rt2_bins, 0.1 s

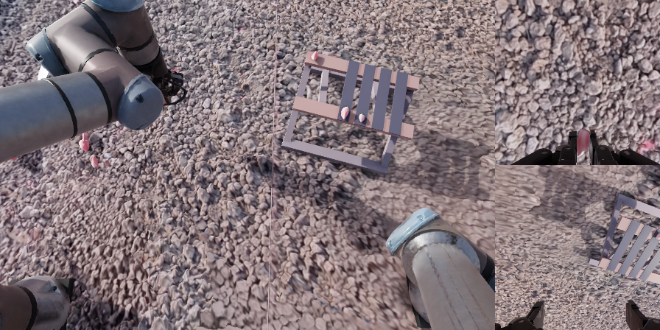R 380 -539 418, 47 2 -88, -2 100 1, 87. L 486 187 123, 0 0 -100, -3 100 0, 16. Camera 66 -5 764, 34 -2 -94, -3 -100 1

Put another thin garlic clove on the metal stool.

0 128 128 128 128 128 128 0 131 102 133 128 128 125 255
